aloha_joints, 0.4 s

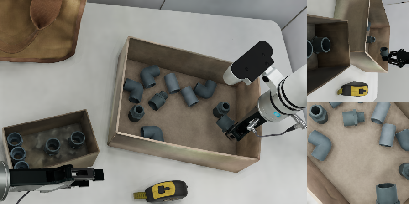R joints 43 94 -102 -74 -132 -98 171, 363 -255 98, 3 0 -100, 60 -80 2, 20. L joints -12 -105 90 66 79 85 -168, 271 68 164, 4 -93 -37, 0 -37 93, 39. Camera 127 190 855, 35 -32 -88, -13 -95 29
[-0.214, -1.832, 1.577, 1.154, 1.382, 1.481, -2.927, 0.62, 0.747, 1.635, -1.787, -1.296, -2.303, -1.709, 2.989, 0.32]

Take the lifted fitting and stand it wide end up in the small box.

[-0.214, -1.832, 1.577, 1.154, 1.382, 1.481, -2.927, 0.63, 0.762, 1.632, -1.699, -1.541, -2.156, -1.859, 2.846, 0.00]
